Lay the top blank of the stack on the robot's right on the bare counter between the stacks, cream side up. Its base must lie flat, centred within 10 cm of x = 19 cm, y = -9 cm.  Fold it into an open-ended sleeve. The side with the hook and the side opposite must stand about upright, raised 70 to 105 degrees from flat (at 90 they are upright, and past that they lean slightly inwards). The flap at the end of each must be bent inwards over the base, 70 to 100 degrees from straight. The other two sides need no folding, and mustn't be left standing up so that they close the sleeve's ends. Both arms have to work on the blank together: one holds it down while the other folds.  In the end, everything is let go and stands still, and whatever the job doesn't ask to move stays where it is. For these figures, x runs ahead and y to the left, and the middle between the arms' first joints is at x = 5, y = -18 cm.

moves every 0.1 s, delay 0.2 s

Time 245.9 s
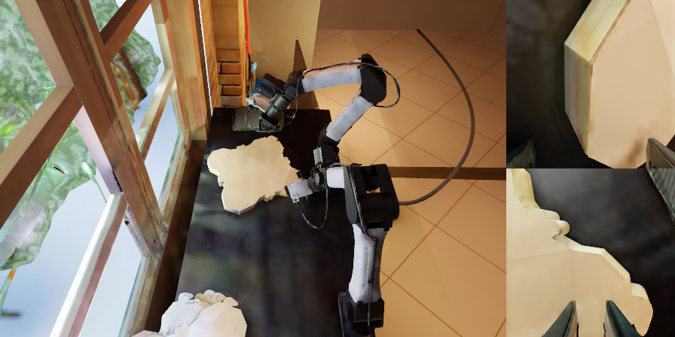C547 R510707498459590516538500593018 L547730445473581553460441570068

L494516492
L494518491498501501500
L495520489497501501500
L495522488496502501500
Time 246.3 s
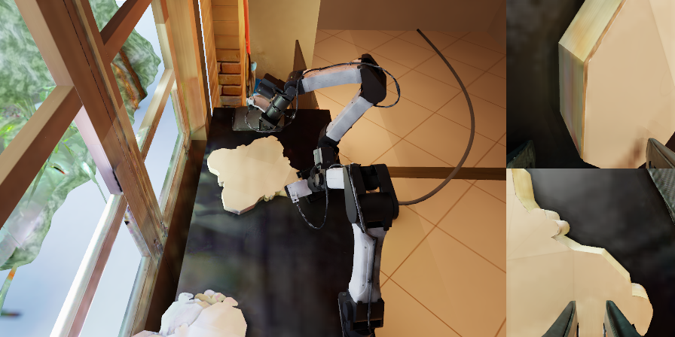C547 R510707498459590516538500593018 L547730446472579555461439568068

L496524486495502501500
L500500500500500500500
L500500500
hold
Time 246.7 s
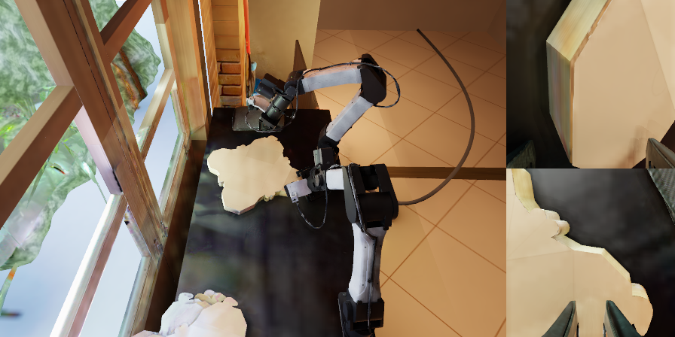C547 R510707498459590516538500593018 L547730447472577557461436567068

L498501499
L498502497
L498502497
L498502497
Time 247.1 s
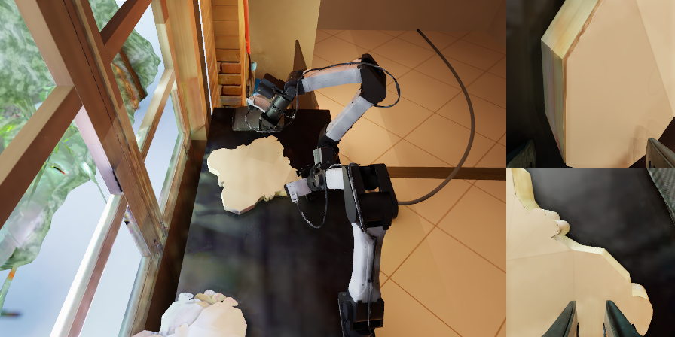C547 R510707498459590516538500593018 L547729448472577557461437567068

L498504497493500499500
L498506498487501497500
L499506499486501497500
L500507495487502496500
L501510489489502496500
L501511488490502496500
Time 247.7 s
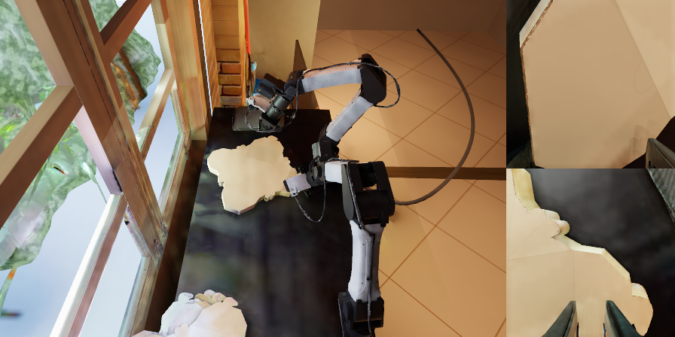C547 R510707498459590516538500593018 L546729451473582551460442571068

L501509490493501496500
L500506493496501496500
L500505495497501497500
L500505495497501497500
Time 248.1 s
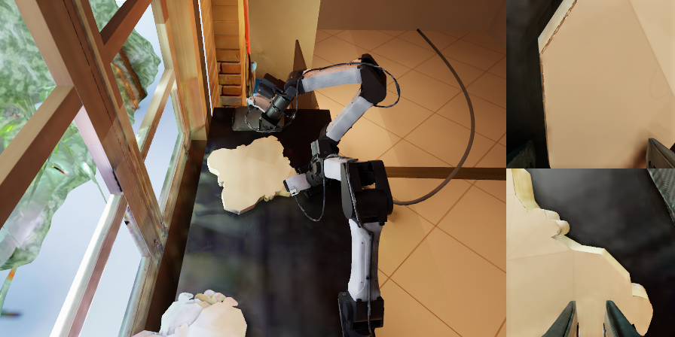C547 R510707498459590516538500593018 L546730449473585546460447575068

L500504496498501497500
L501503497
L501503498
L501502498
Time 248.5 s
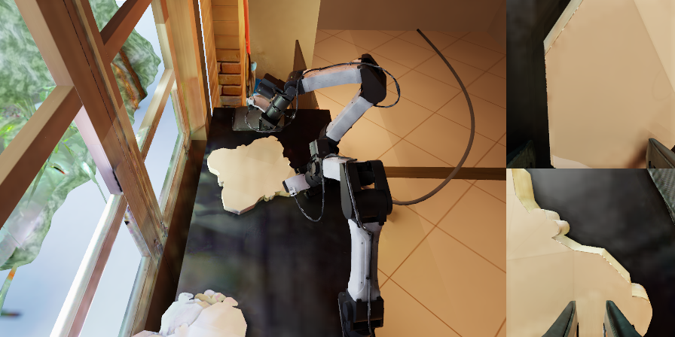C547 R510707498459590516538500593018 L546731448476586545459449575068

L500502499
L500502499
L500502499
L500502499
hold
L500502499
L500502499
L500502499
L500501499
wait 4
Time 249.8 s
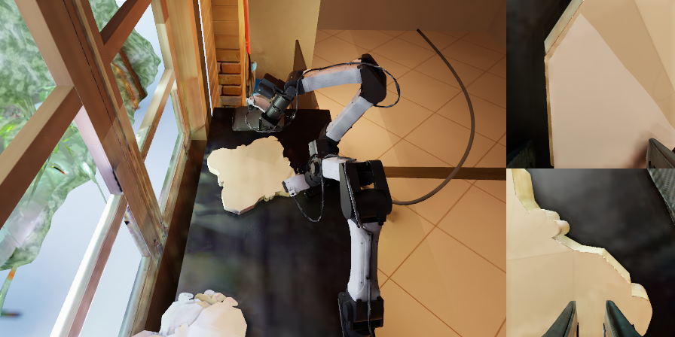C547 R510707498459590516538500593018 L546731448477586545459449576068

L509501495
L516501492
L519501490
L520496489
L522491487
L522485487
L519478487
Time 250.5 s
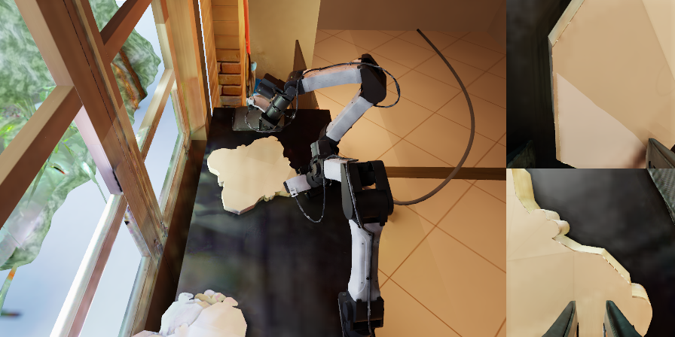C547 R510707498459590516538500593018 L548731448475585546460448575068

L513478490
L509478493
L506478497503498500500
L505478499504498500500
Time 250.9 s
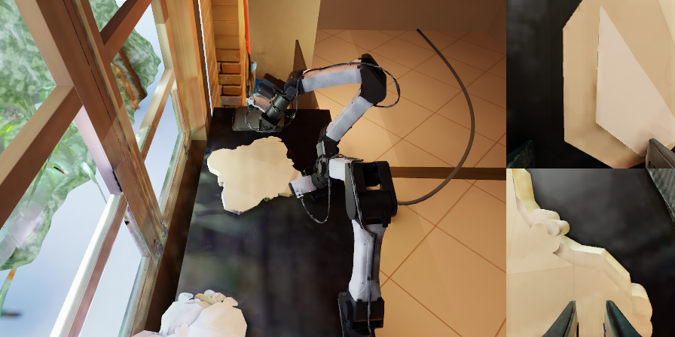C547 R510707498459590516538500593018 L552731445477588542460452578068

L505478499504498500500
L505478500504498500500
L504480501504499500500
L502484503504499501500
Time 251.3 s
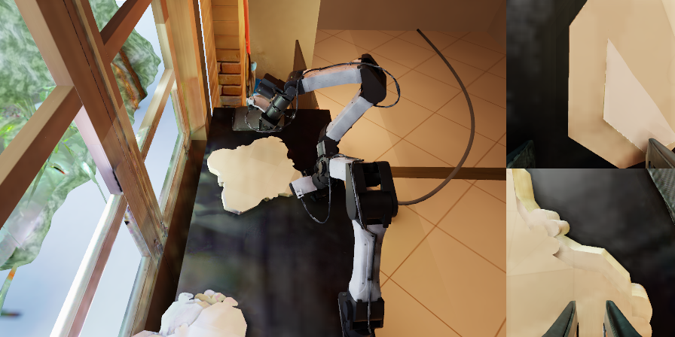C547 R510707498459590516538500593018 L552730444477588541459453578068

L499491503503499501500
L498498502
L498501501
L498501501
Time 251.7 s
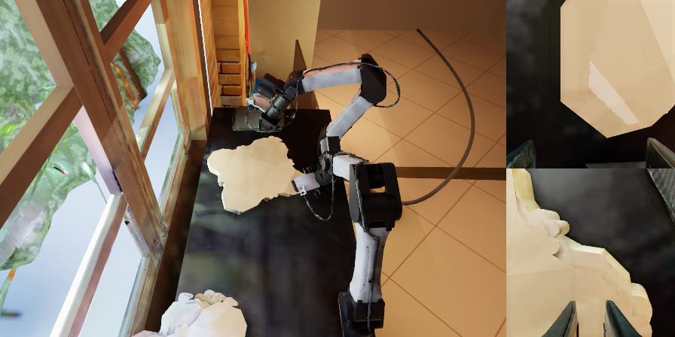C547 R510707498459590516538500593018 L554725444477587543459451577068

L498501501
hold
hold
hold
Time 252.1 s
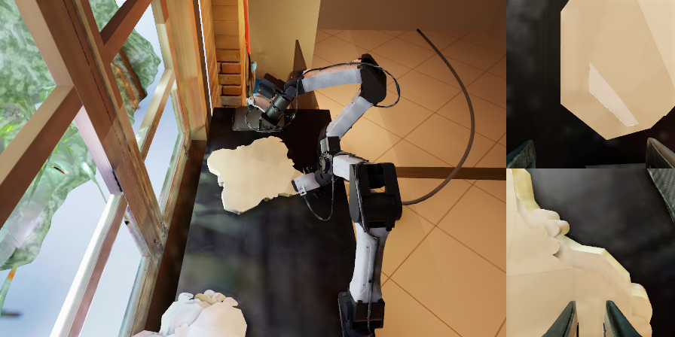C547 R510707498459590516538500593018 L553725444476587543459451577068

hold
hold
hold
hold
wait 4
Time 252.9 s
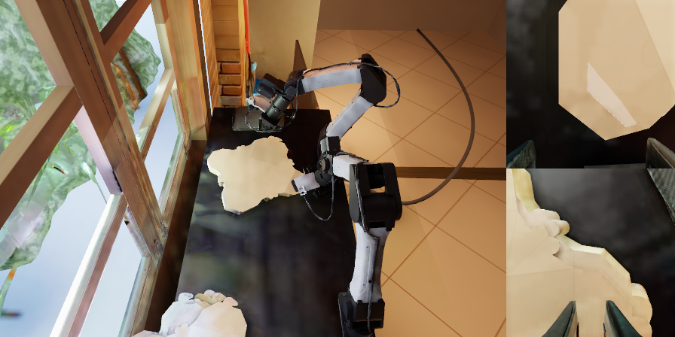C547 R510707498459590516538500593018 L553725444476587544459450576068

hold
R498506501499500497500 L500500497506496500494
R495511502497500493500 L500499495513491499494
R493515502496500491500 L499496493519487499494
R491514503496500491500 L499483501525488499500
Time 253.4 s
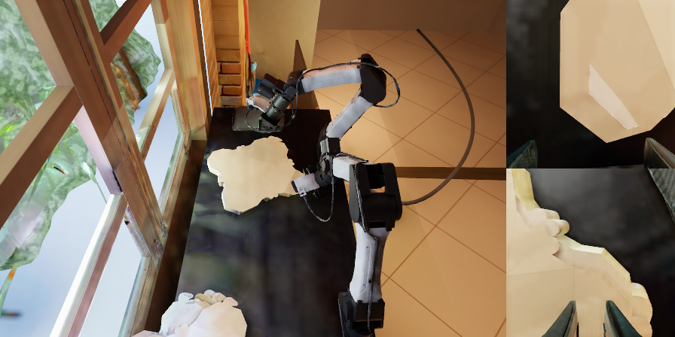C547 R510708498461591516538500592018 L553727443476586544458450575064

R494507502497500495500 L499475512523491500500
R496502500498500497500 L498475515517494500500
R499499499 L499478517512497500500
R499498498 L500483511509498500500
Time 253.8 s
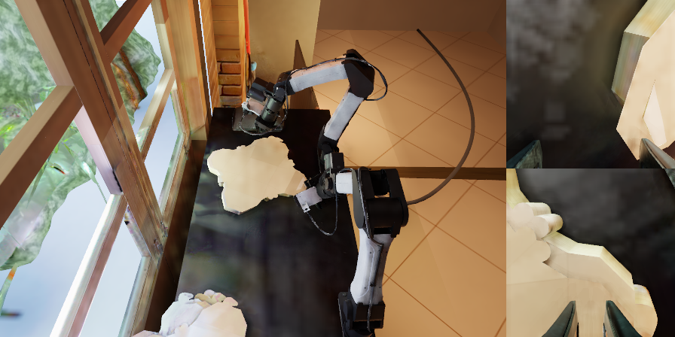C547 R508713499470594514539499592018 L553729439470579553451439563060

R499499498 L501485508506499500500
R499499498 L501487506505499500500
R499499498 L502489504504499500500
L502492504
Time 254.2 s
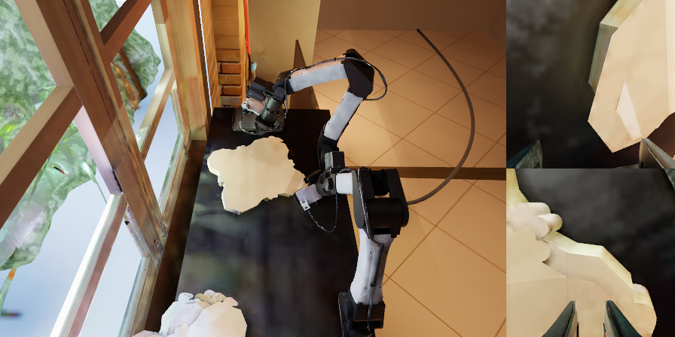C547 R508713499470594514539499592018 L552727441469576557450436559060

L501496502
hold
hold
hold
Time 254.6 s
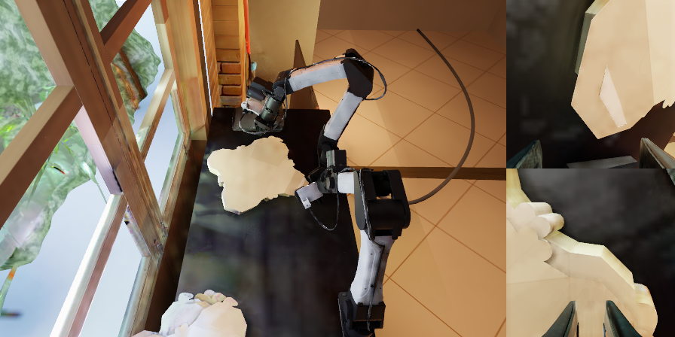C547 R508713499470595513539500592018 L553724442469575559450435557060

R497505501499500497500 L499501499507500501481
R495511501498500494500 L499501499513500503481
R494515502496500492500 L498502497519499505490
R495517501496500491500 L498497502523499507500
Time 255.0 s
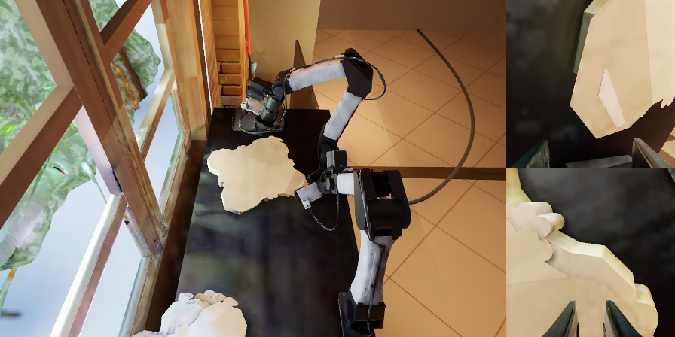C547 R507714499473595512539500592018 L553726440469572561450432554042

R497510501497500494500 L499490509520500506500
R498509501497500494500 L498485512519498507500
R499509501497500494500 L498486512517496508500
R499510501497500493500 L498495505514495509500
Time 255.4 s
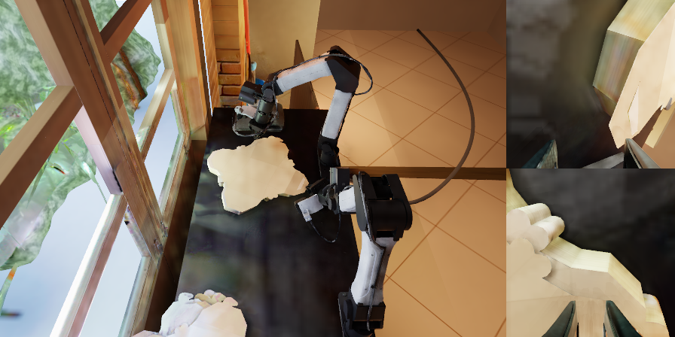C547 R505718499479597509539500592018 L552727439465562570452423543041

R502509501498500495500 L498504501508496507500
R503507501498500495500 L496509500506496507500
R503507501498501495500 L496512499505495507500
R501510502498501493500 L497514497505495508500
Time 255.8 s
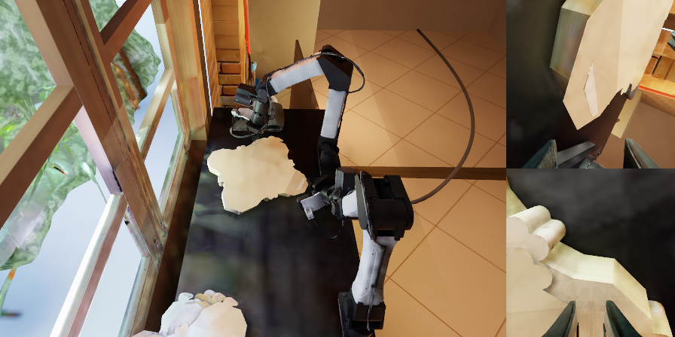C547 R503720500484598506538500592018 L552721441457546578456414527041

R502511502498501493500 L498514497505495508500
R504508501498500494500 L497513497503496506500
R506504500499500496500 L497510498501498505500
R506502500 L498510498499499504500
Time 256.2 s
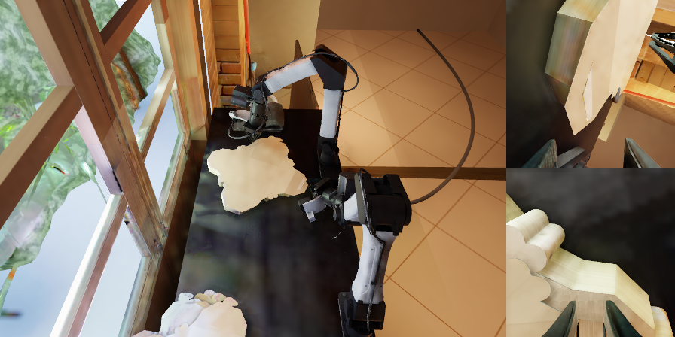C547 R502722500488599505538500592018 L552722441452539578458411519041

R506502500 L499513498497500503500
R505502501 L500516497496501503500
R505502501 L501517497495502503500
R505501501 L501516497495502502500
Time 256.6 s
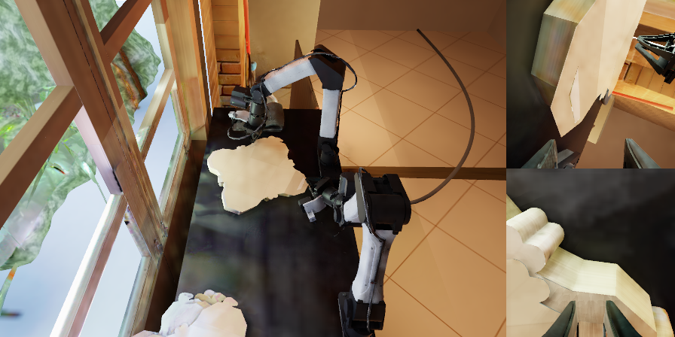C547 R502723500489599505539500592018 L551721441449535579459410514041

R504501500 L501510498496501502500
R502501500 L501504500
hold
hold
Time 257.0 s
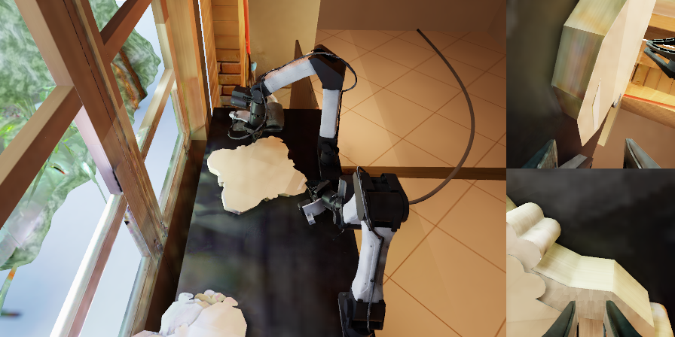C547 R503723500491599504539500592018 L551725440449537578462409518041

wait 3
R501502500
R502505500
R502508500
R501511500
R501513500
R502515500
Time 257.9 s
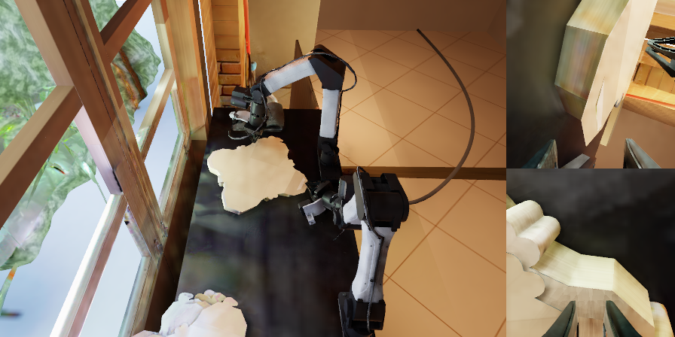C547 R503723500491600504539500592018 L551725440449537577462409519041

R501514500
R500514500
R499513500
R500512500
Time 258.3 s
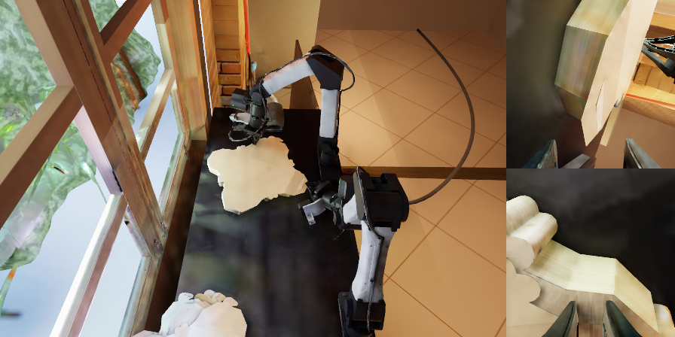C547 R504725500493600504539499592018 L551725440449537577462409519041

R500512500
R500512500
R500513500
R500514500
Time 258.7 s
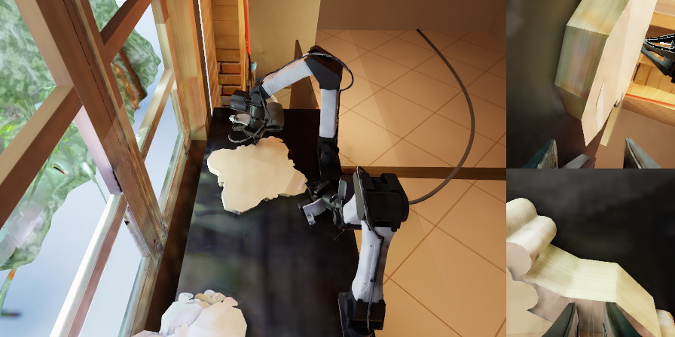C547 R504726500493600504539499592018 L551725440449537577462409519041

R500513500
R500514500
R500514500
R500514500
R500514500
R500514500
R500514500
R500515500
R500515500
R500515500
R500515500
R500515500
R500515500 L496503501500500499492
R500515500 L492505502500500499492
R500515500 L490506503500500499495
R500515500 L492504503
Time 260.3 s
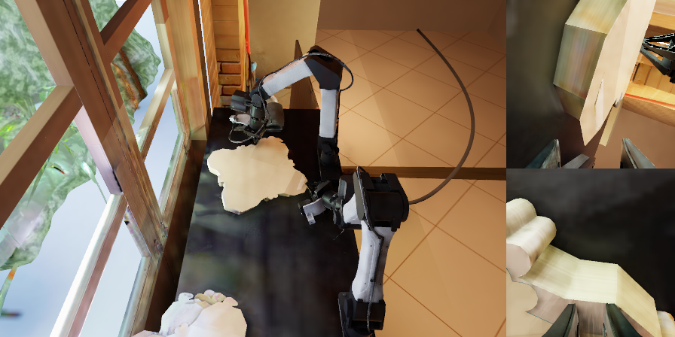C547 R504727500492600504539500592018 L551726441449538577462409519034

R500515500 L491501504502501499494
R500515500 L493499506502502499495
R500515500 L493499507503503499500
R500515500 L493497508503503500500
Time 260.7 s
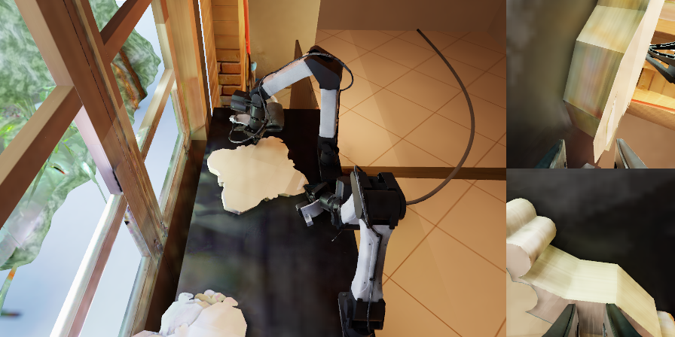C547 R504727500492600504539500592018 L549728440448539576462410520028

R500515500 L493496507503503500500
R500515500 L496494507502503500500
R500515500 L498494506502503500500
R500515500 L499494505502503500500
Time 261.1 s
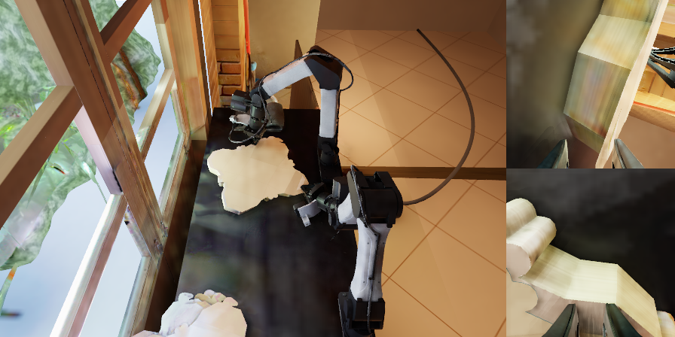C547 R504727500492600504539500592018 L547729441448539576461410519028

R500515500 L499496503502503500500
R500515500 L499496503502503500500
R500515500 L499496503502503501500
R500515500 L499496502
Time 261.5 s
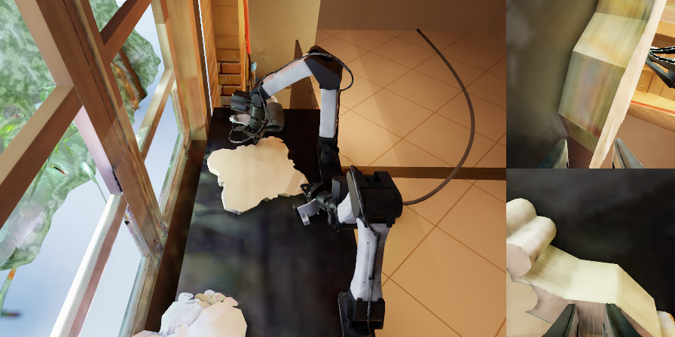C547 R504727500492600504539500592018 L547728442448539576461410519028

R500515500 L500497501
R500515500
R500515500
R500515500 L500502498
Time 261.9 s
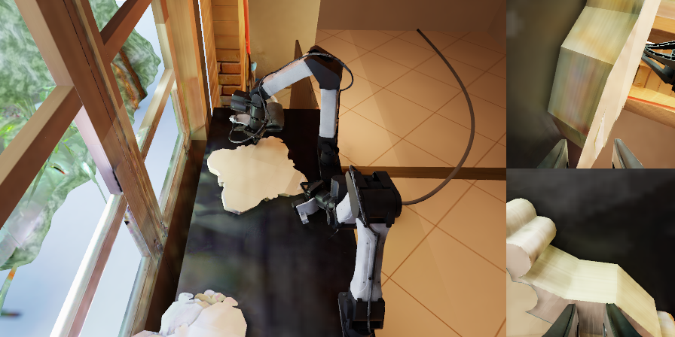C547 R504727500492600504539500592018 L547727443449537578462409518028

R500515500 L499503498
R500515501 L499503497
R500515500 L499503497
R500515500 L500504497
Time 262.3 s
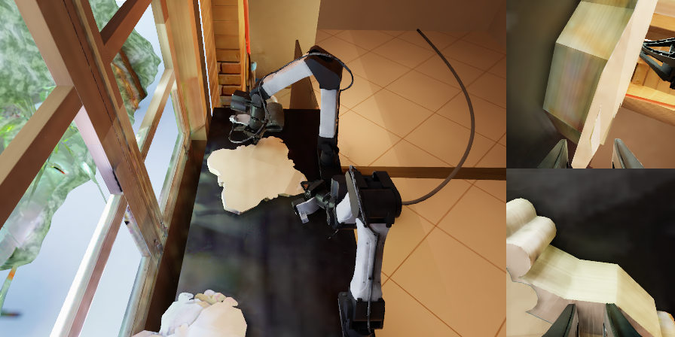C547 R504727500492600504539500592018 L547727443450536579462409517028

R500515500 L500503498
R500515500 L500502499
R500515500
R500515500
R500515500 L499497500
R500515500 L497494501
R500515500 L498489501
R500515500 L498485501
R500515500 L499481501
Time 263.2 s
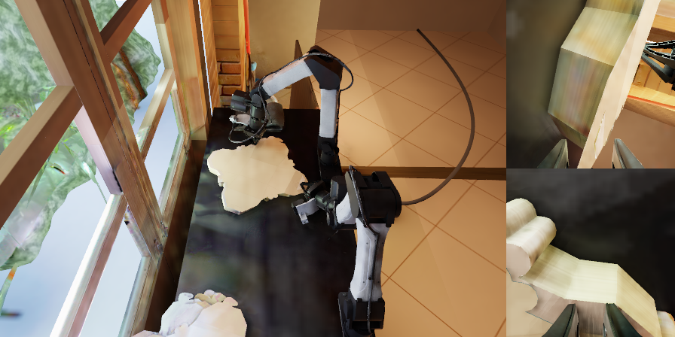C547 R504727500492600504539500592018 L546727443449537578462409518028

R500515500 L500476502
R500515500 L499473503
R500515500 L499473504
R500515500 L499477504
